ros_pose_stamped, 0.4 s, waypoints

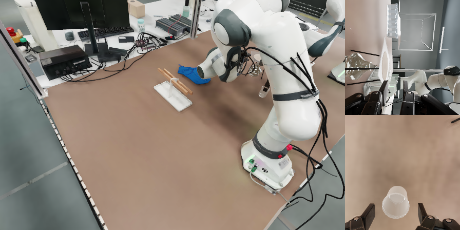R 229 122 69, -1 0 -100, 26 -97 0, 73. L 411 129 171, -14 -99 0, 1 0 100, 27. Camera -54 1136 774, 47 -45 -76, -63 -77 7
right_pose: {position: {x: 0.2293, y: 0.1221, z: 0.0691}, orientation: {x: 0.991, y: 0.131, z: -0.005, w: 0.001}}
right_gripper: {position: 0.0725}
left_pose: {position: {x: 0.4111, y: 0.1288, z: 0.1705}, orientation: {x: 0.706, y: -0.046, z: -0.052, w: 0.704}}
left_gripper: {position: 0.0267}

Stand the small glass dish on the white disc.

right_pose: {position: {x: 0.2301, y: 0.1229, z: 0.0402}, orientation: {x: 0.991, y: 0.131, z: -0.002, w: 0.003}}
right_gripper: {position: 0.0324}
left_pose: {position: {x: 0.4110, y: 0.1288, z: 0.1704}, orientation: {x: 0.707, y: -0.046, z: -0.052, w: 0.704}}
left_gripper: {position: 0.0263}
